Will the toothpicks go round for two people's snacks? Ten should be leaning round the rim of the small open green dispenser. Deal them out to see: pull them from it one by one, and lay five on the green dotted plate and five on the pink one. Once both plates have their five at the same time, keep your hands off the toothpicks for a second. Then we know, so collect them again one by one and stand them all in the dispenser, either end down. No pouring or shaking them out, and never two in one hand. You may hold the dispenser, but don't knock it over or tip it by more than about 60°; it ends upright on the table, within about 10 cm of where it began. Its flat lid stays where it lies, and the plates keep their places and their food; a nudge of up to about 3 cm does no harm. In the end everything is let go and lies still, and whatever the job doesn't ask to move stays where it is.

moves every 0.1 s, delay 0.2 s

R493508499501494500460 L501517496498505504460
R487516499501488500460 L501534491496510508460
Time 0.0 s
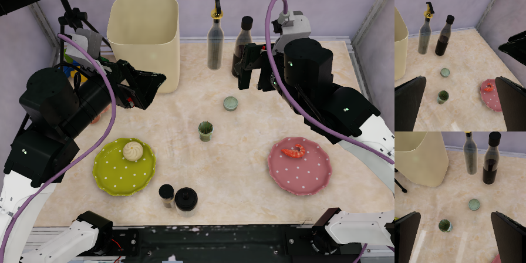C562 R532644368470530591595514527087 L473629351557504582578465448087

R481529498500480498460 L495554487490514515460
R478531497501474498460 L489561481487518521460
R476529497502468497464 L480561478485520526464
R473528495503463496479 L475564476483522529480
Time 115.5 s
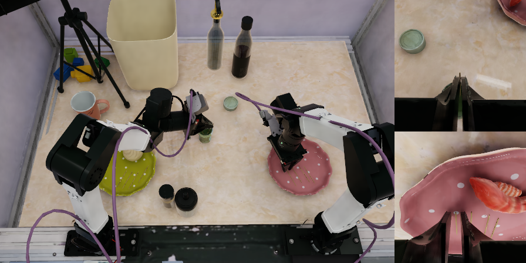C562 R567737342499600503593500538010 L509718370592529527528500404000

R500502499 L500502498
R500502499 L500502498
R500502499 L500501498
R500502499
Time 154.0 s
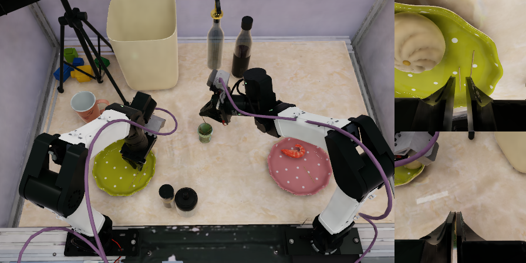C562 R499702372408531524526503596001 L453731340502600505591500458011

R499492502 L499500497
R500493502
R501495502
R501496501
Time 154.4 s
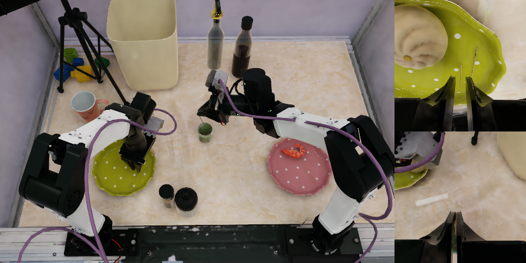C562 R498701372407529524525501597001 L452731339501600504591501459011

R501496501
R501496501
R501496501
R501496501
R501497501
R501498501
hold
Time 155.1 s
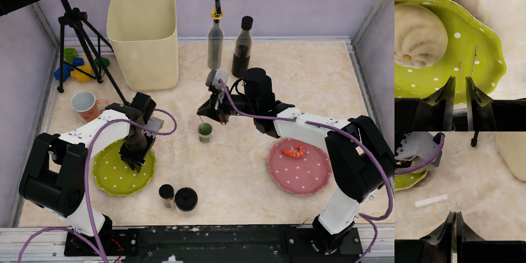C562 R498700372407528524525501597001 L452731339501600504591501459011

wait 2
R500504503501500500500 L501505502501501500500
R500506504503500501500 L501509503503502499500
R500517504503500501500 L501514503
R500528503 L502517502502501499500
R502543500 L502514504
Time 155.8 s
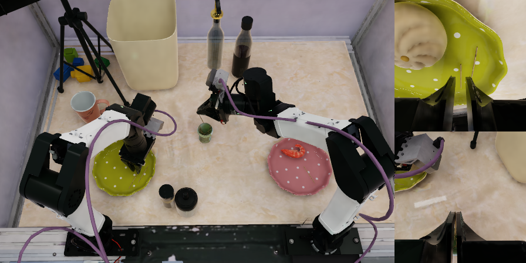C562 R498699373407526525525498597001 L451733338500600503591501459011

R503555498497500498500 L502511504501501500500
R504554497496500497500 L501506504
R505547497497500497500 L501503503
R505536498497500498500 L502502503
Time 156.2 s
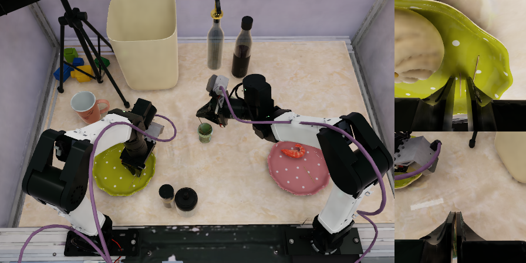C562 R498708372407526524525498597001 L451736338500600502591501459011

R505531498497500498500 L502502503
R505527498497500498500 L502502503
R505524497497500497500 L502502503
R505522497496500497500 L502502503
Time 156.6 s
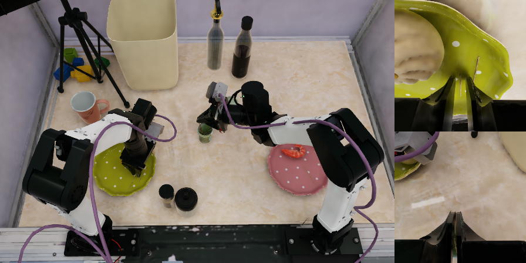C562 R498713372407526524525498597001 L451736338500600502591501459011

R506522497496500497500 L501502503
R505522497496500497500 L501502503
R506522497496500497500 L501502503
R505520497496500497500 L501502503
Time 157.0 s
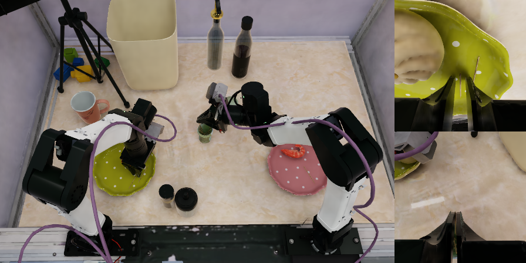C562 R498713372407526524525498597001 L451736338500600502591501459011

R504515497497500498500 L501502503
R501506498 L501502503
L502502503
R499498500 L501502503
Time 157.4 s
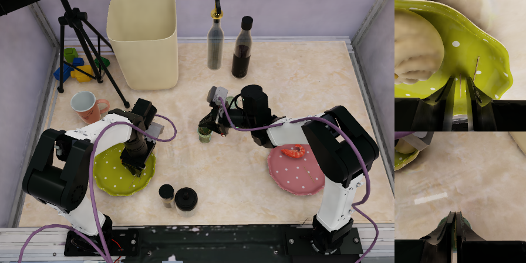C562 R500718371407529524525501597001 L451736338500600502591501459011

R499498500 L501502503
R499498500 L501502503
R499498500 L501502503
L502502503
L501502503
L501502503
R499499500501500500514 L501502503502501499489
R500499500501500500510 L501502503502501499489
R500499500501500500509 L500502504502501500494
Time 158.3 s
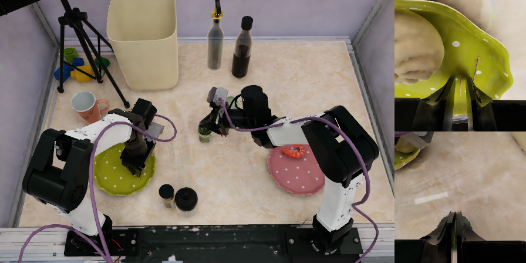C562 R500719371407529523525501597002 L452736338501600501591500459006

L499502504
L499502504
L499502504
L498502504
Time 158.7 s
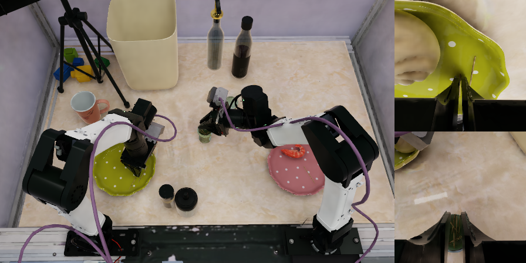C562 R500719371407529523525501597012 L452736337502600501591499459001

L498502504
R500493501501501501500 L498502504
R500487501502501502500 L499502504
R505488499500502498500 L497493499500501502500
R510490498498504495500 L495485493498501503500
R520491494496508490500 L499466497500503502500
R529495491493511485500 L505448502504505500500
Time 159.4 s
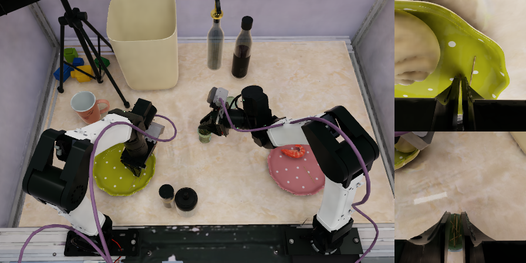C562 R500718371408530524525500597012 L452736337502600501591499459001

R541501485490514480500 L521433517513510494500
R549506482488516477500 L534428526521515489500
R558512477486518473500 L547430529525521484500
R565516475484520471500 L555433531527524481500
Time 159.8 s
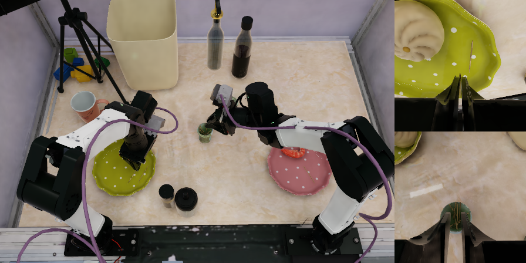C562 R506713369413539530532500595012 L454725340503600508590501456001

R571518472481522469500 L566435534530528476500
R575519469479523469500 L575434539534531470500
R578519467477524469500 L581436540536533465500
R578515467477524470500 L584436541537534461500
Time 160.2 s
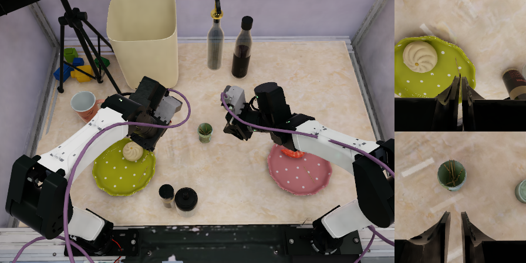C562 R524713362432562539550500587012 L470709350525592530577501436001

R577510469477524472500 L582440539535534459500
R575506470477524474500 L579445534533535459500
R572505471476524476500 L571456529529533461500
R570505471476523478500 L565464527526531463500
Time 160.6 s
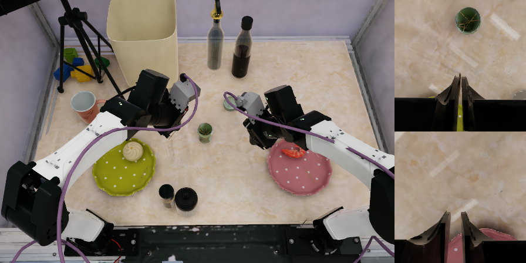C562 R544717355459583536566500575012 L490698361561567541556499417001

R566506473476522480500 L552480525520526468500
R563509474476521482500 L543489521516523472500
R557514475476519484500 L532493515512517478500
R552515476477518486500 L523495509508513484500
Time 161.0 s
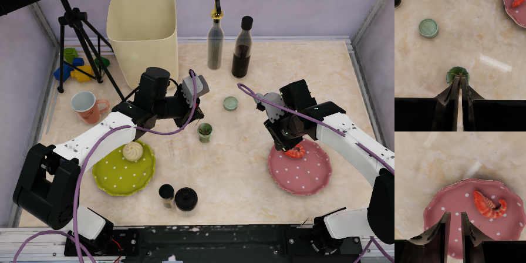C562 R562718351480594527580500560012 L505700369585542533537498407001

R544514478480515488500 L514490503506508489500
R538511482483513490500 L509487501504505493500
R528507487487510493500 L505485499503504494500
R521504491491507495500 L504487499502503495500
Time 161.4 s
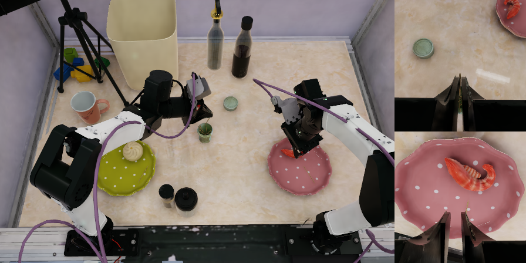C562 R576724347493599512588501547012 L509703372590533528530499405001

R513508495494505496500 L504488499502503496500
R508513497496503497500 L504488499501503496500
R506516494495502497500 L503489498501503496500
R506518489493502497500 L503489498501503496500
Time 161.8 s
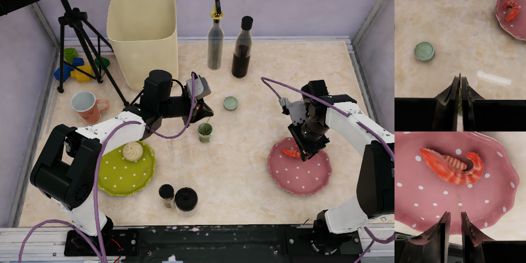C562 R579726346495600508591501542012 L510703372590532528530500404001

R506513488493502497500 L503490499501502497500
R506507490494502497500 L502491500501502497500
R506503492496502497500 L502493500
R506502492496502497500 L501494501
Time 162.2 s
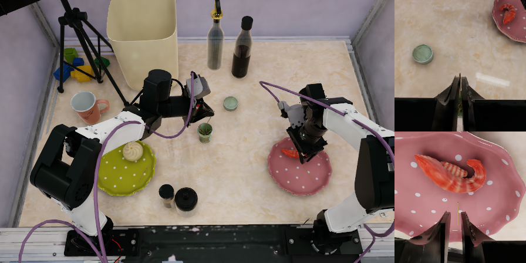C562 R579730346495600506591502542012 L510702371592530526528499404001

R506502491495502497500 L501495502
R506502490495502497500 L500496502
R505502490495501497500 L500497502
R504501490495501498500 L500497502
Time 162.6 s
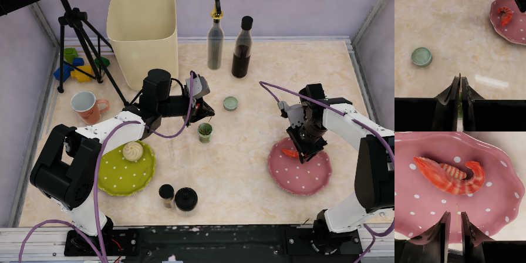C562 R580731346496600507591501542012 L510701371592529525526498404001

R503501491496501499500 L500497502
R501500493497501499500 L500497501
R500500496 L500497501
L501497501
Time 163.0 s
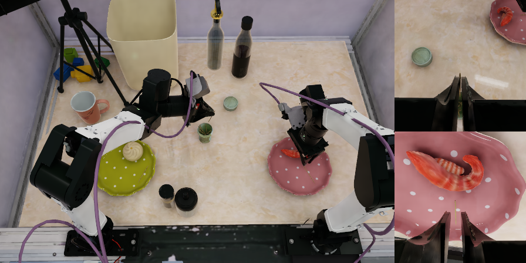C562 R581731344498600503591500541012 L510701371592529525527499404001

L500498501
hold
hold
hold
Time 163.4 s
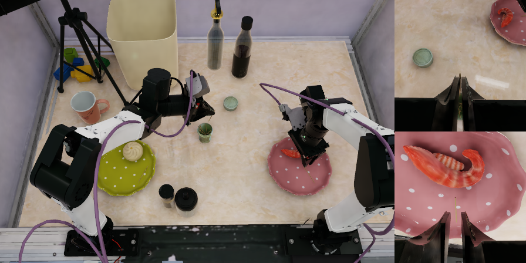C562 R581731343499600502592500540012 L510700371592529525527499404001

R499505503502500501500 L500503501502499500500
R499510505503500501500 L501505503504499499500
R499515505 L500516503504499499500
R499517507503500501500 L499528502503499499500
R499514508503499501500 L497544499
R499511508503499501500 L495554497498499502500
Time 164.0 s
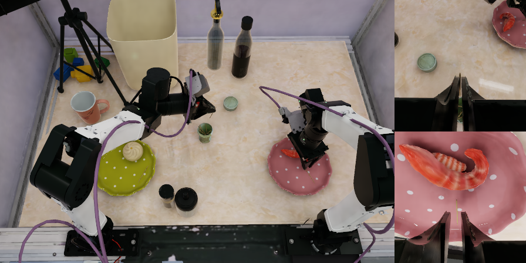C562 R581734342499600501592501540012 L511699373593525527527504404001

R498506508503499501500 L494549496497499503500
R498503507503499501500 L495541496498499502500
R499502507503499501500 L495531497498500502500
R499502507503499501500 L495528496497500502500
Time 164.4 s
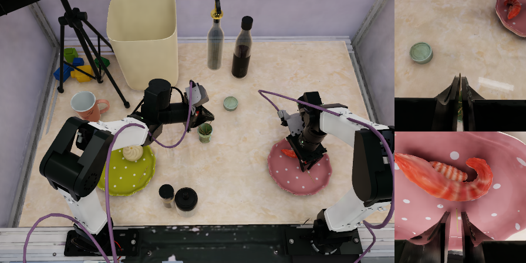C562 R581737342499600500592501540012 L510711372593527526527501404001

R499502507503499501500 L495524495497500503500
R499502507503499501500 L496520493497500502500
R499502507503499501500 L497519492497500502500
R499502507503499501500 L497519492497500502500
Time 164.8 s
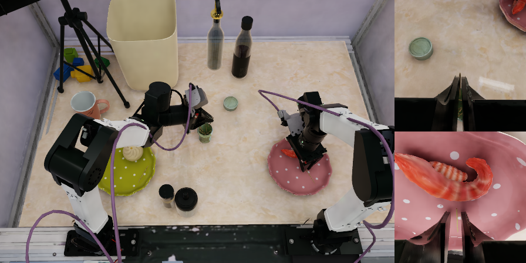C562 R581737342499600500592501540012 L510713373592527527528501404001

R499502507503500501500 L497519493497500502500
R499502506503500501500 L497519493497500503500
R499502506503500501500 L497517493497500503500
R499501506503500501500 L498510496
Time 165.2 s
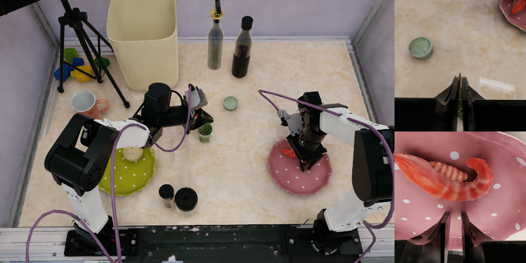C562 R581737342499600500592501540012 L509715372592527527528501404001

R499502506503500501500 L499504499
R499502507503500501500
R499502507503500501500
R499502506503500501500
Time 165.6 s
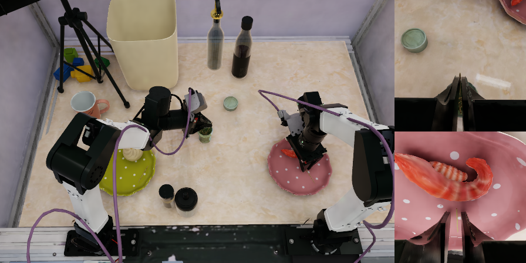C562 R581737342499600500592501540012 L509718371592529526528499404001

R499501507503500501500
R499501506503500501500
R499501507503500501500
R499502507503500501500
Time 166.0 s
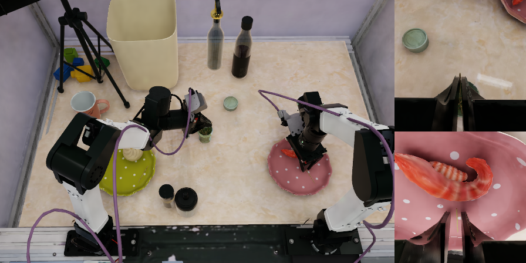C562 R581737342499600500592501540012 L509718371592529527528500404001

R499502506503500501500
R499502506503500501489 L500501499499500500514
R499501506503500501489 L500501499499500500510
R497501506503500502495 L500501500499500500509
R495502505502499503500
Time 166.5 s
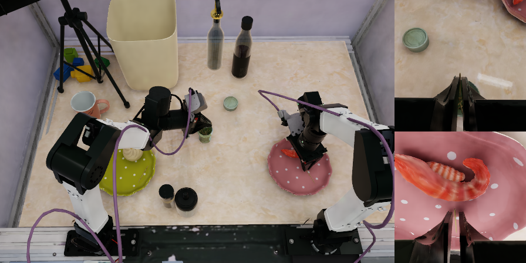C562 R582737342501600501592499540001 L509718371592529527528500404012

R495501505502499503500
R495501505502500503500
R495501504502500503500
R495502504502500503500
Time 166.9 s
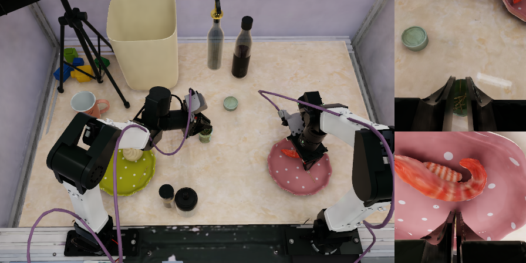C562 R582737342501600501592499540000 L509719371592530527528499404011

R495502504502500503500 L501492500502501499500
R495501505502499503500 L501486501503501498500
R495493499500500503500 L493490497499497504500
R496484495498500502500 L487493494496494509500
R492470496499499503500 L475493488493489517500
R488457498501498504500 L466491485492485523500
R480446506507495506500 L457494479490481529500
R471442511511493507500 L451498473487479533500
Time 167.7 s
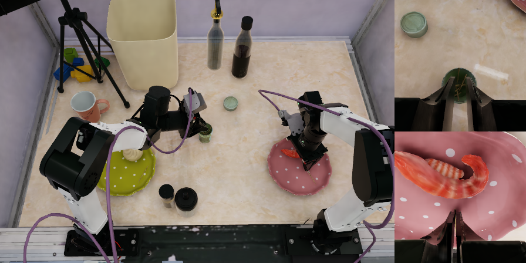C562 R582734342500600500592500540000 L503718369585542532536496407011

R460444512514489509500 L446501470484476536500
R454448512515488511500 L441501468482475537500
R447449514517486514500 L439502467479473536500
R442448517520484516500 L438503464477472534500
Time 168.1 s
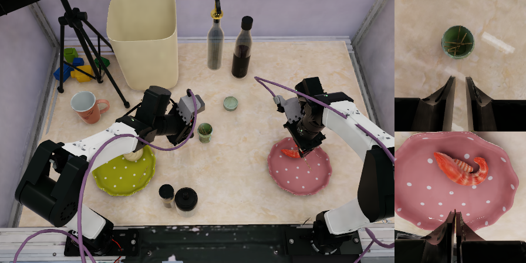C562 R573720349493599515587499550000 L490717361561569538554499416011

R434447522523482519500 L441503465475472531500
R428447526526480522500 L444502466474473529500
R424449529528479525500 L450505471474474524500
R421450531529477528500 L453511474474476522500
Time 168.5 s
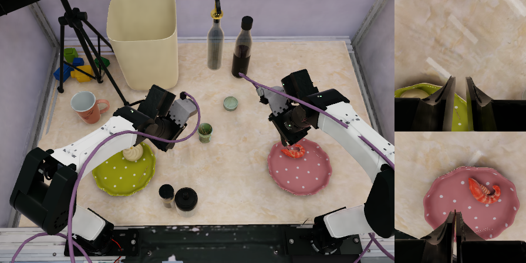C562 R556709353476593529577500564000 L475718352529591531573501431011

R420450531529476530500 L457517477477478518500
R420451530528475531500 L461517482480481515500
R422455526526475531500 L473512490486486509500
R424461522524474530500 L482508497492489506500
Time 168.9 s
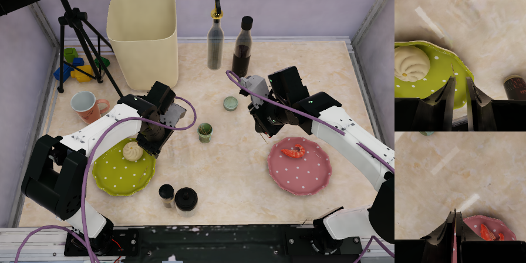C562 R535701361448576541563501578000 L464723345506599511585501447011

R429471519520475529500 L492509502497493503500
R432475518519476528500 L498512504500496501500
R439479515517478526500 L499514502
R443482513515479525500 L497516499500498501500
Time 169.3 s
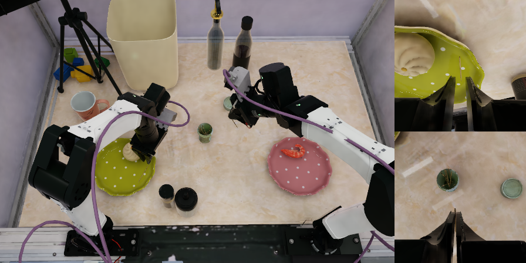C562 R517697368425554538546501589000 L460727345502600505588501453011

R452487509512482522500 L495512496499498502500
R459492507509485519500 L496507496498498502500
R470496502506489514500 L496503498499498502500
R478497499503492510500 L496501498
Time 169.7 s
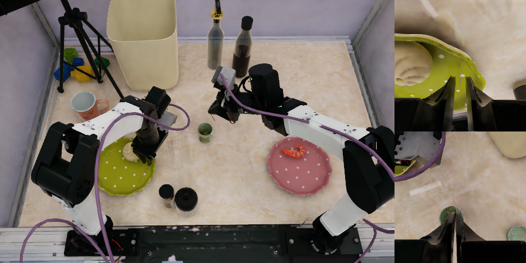C562 R504701373412537530532501595000 L460730345502600504588501453011

R484492496503494507500 L496501498
R488487496503495505500 L497501498
R490486495502496505500 L497501498
R491487495502496504500 L497501498
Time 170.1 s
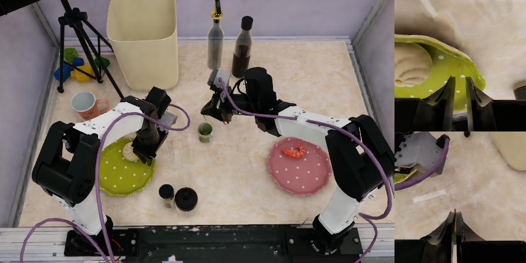C562 R501703374409532527529501596000 L460731345501600504588501453011

R492487495502496504500 L497501497
R493489495502496503500 L497501498
R493490495501497503500 L498501498
R495491497501498502500
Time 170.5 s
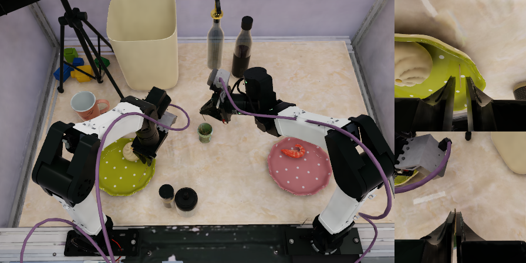C562 R500702373408531526527501596000 L460731344501600504589501454011

R497492499
R499493501
R500494502
R500494503
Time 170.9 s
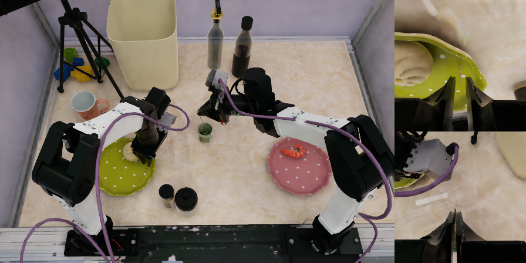C562 R499702372407530523525502597000 L459731344500600504589501455011

R500494503
R500494502
R501496502
R501498501
R501498500
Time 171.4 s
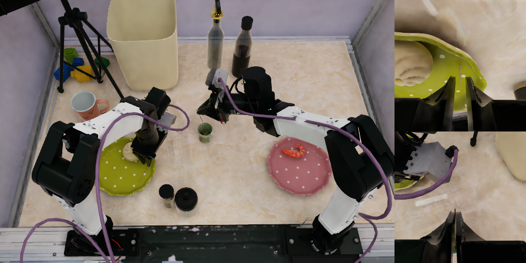C562 R498701373407529524525501597000 L459731344500600504589501455011

R501498500
R501498500
R501498500
R501498501
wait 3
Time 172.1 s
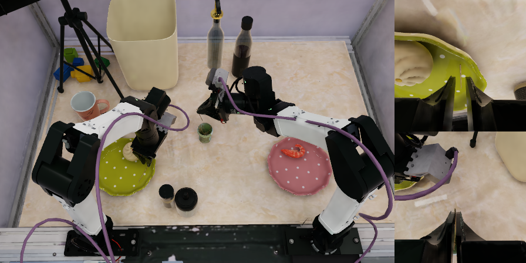C562 R498700373407529524525501597000 L459731344500600504589501455011

R501502500
R501502500
R501505501501500501500 L500505501501500499500
R500508503503500501500 L500510502502499499500
R501518503503500502500 L500514501
R501530502503500502500 L501515503
R503544500 L501512504501499499500
